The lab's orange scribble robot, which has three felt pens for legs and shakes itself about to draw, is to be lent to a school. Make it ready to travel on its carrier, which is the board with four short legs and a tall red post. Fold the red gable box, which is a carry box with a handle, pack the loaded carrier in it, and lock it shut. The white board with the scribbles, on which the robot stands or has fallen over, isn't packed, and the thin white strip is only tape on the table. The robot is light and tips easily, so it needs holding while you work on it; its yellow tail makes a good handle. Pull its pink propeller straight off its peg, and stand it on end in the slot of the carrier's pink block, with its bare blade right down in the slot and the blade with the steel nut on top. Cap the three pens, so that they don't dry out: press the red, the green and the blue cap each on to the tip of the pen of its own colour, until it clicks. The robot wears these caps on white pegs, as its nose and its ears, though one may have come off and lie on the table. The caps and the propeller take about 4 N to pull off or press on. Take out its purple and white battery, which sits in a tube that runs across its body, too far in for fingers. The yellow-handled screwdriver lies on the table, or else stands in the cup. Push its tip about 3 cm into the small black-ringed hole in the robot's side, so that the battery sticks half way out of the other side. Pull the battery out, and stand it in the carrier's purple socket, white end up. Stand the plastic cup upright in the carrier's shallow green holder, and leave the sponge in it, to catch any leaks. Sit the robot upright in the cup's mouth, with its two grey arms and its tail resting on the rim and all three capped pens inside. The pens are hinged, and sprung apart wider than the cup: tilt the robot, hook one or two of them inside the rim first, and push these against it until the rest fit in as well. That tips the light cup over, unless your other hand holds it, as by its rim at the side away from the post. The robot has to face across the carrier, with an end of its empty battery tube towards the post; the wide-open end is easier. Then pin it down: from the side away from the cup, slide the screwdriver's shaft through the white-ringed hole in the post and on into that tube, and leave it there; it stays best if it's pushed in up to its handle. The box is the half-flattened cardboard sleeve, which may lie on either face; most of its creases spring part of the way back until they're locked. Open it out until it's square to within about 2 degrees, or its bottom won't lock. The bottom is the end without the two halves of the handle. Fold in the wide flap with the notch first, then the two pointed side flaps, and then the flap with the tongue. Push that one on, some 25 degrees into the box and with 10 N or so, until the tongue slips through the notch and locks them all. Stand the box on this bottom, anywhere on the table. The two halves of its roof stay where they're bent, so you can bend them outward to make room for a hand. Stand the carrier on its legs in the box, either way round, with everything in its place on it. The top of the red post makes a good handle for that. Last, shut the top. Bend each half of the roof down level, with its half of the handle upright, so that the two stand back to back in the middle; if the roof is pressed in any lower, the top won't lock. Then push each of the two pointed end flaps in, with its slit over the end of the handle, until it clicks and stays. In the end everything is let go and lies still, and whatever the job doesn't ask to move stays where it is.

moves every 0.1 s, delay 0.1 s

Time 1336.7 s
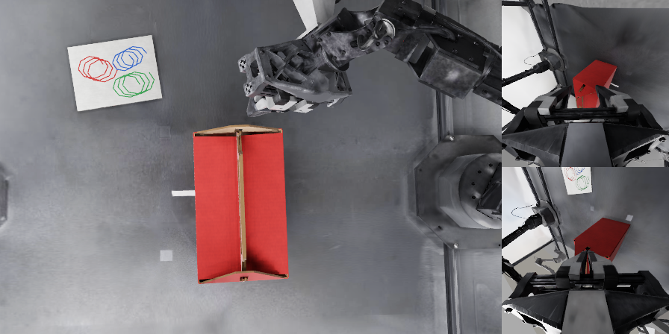C585 R510662280442576472579561503000 L500655206557577529420560497055

R501503493
R501503494
R501503494
R501502494
